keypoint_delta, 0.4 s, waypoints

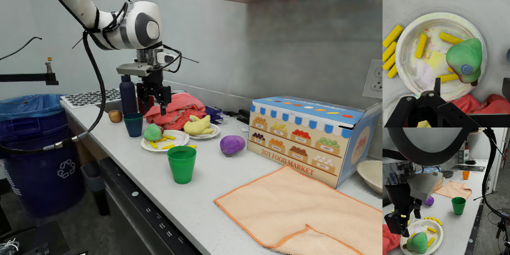R -137 234 742, -1 100 1, -81 -1 59, 79. Camera 351, -1 37 93, 100 2 0

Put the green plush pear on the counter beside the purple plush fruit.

R494581494497500501506501498
